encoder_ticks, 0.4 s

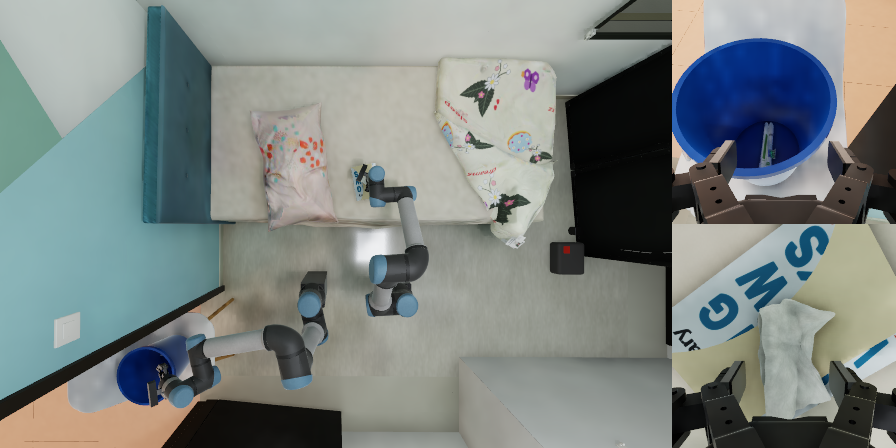R joints -177 -56 91 -125 -90 -63, 649 -77 60, 0 0 -100, 92 -40 0, 61. L joints -77 -83 93 -145 -94 4, -268 885 427, -9 70 -71, 99 13 0, 68. Camera 404 107 1774, 0 0 -100, 1 -100 0
36,1412,3084,626,1025,1331,61,1173,1104,3111,398,975,2096,68

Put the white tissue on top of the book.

35,1361,3067,691,1025,1330,85,1173,1104,3111,398,975,2096,68
